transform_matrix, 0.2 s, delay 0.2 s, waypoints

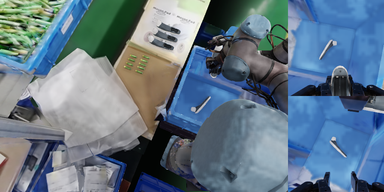R 410 16 151, -13 17 -98, 99 3 -12, 42. L 436 176 164, -1 1 -100, 19 98 1, 33. Camera 103 494 903, 27 1 -96, 1 -100 -1
right matrix: -0.006 0.992 -0.128 0.410 0.985 0.029 0.173 0.016 0.175 -0.125 -0.977 0.151; gripper: 0.042
left matrix: -0.982 0.187 -0.006 0.436 0.187 0.982 0.012 0.176 0.008 0.011 -1.000 0.164; gripper: 0.033

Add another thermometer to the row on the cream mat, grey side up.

right matrix: -0.574 0.819 -0.022 0.379 0.818 0.574 0.042 0.076 0.047 0.006 -0.999 0.001
left matrix: -0.945 -0.327 -0.006 0.586 -0.327 0.945 0.009 0.228 0.003 0.010 -1.000 0.214; gripper: 0.000
